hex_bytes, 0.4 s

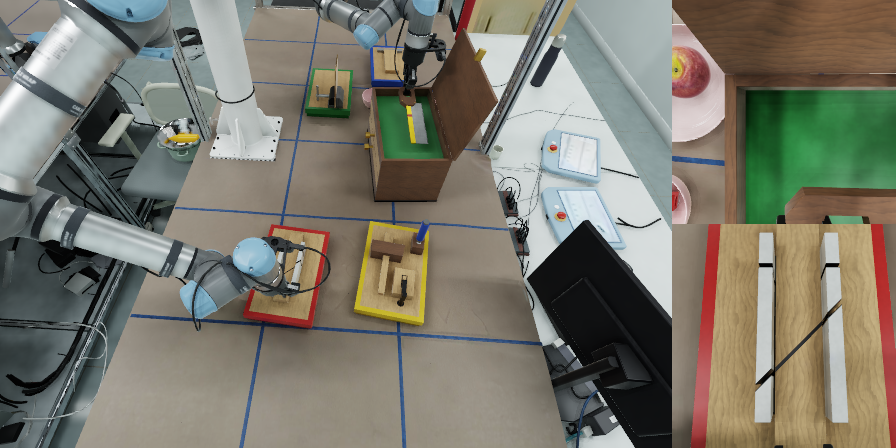R -147 896 392, 3 98 18, 99 0 -15, 30. L 271 760 1143, 0 100 3, 1 3 -100, 26. Camera 1006, 1 82 57, 100 -1 0

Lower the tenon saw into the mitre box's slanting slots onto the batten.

800800800800800800A954836416AD7806096A8FF0
